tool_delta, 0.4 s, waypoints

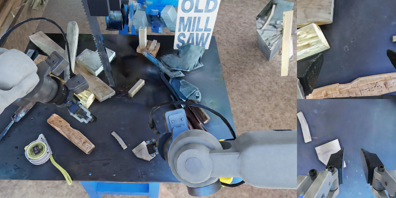R 24 648 329, -16 84 51, 95 -1 32, 26. L -191 647 430, 28 92 28, 67 2 -74, 89. Camera 710, 0 81 59, 100 0 0

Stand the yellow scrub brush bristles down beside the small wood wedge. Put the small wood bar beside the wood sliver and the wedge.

R476541483492500513507 L544500520503506494486
